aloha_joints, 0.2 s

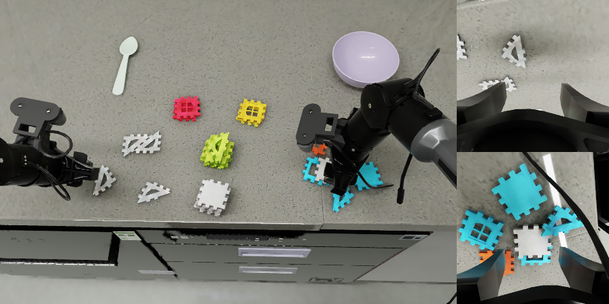R joints 17 98 -70 7 61 -57, 316 -176 50, 0 15 -99, -95 31 5, 65. L joints 3 73 -49 -7 47 18, 288 299 90, 43 -13 -89, 20 98 -5, 62. Camera 4 -5 715, 45 4 -89, 2 -100 -3
[0.060, 1.277, -0.851, -0.129, 0.820, 0.306, 0.72, 0.301, 1.710, -1.215, 0.126, 1.064, -0.992, 0.76]

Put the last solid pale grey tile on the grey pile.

[0.060, 1.277, -0.851, -0.129, 0.820, 0.306, 0.73, 0.293, 1.730, -1.210, 0.143, 1.063, -1.007, 0.77]
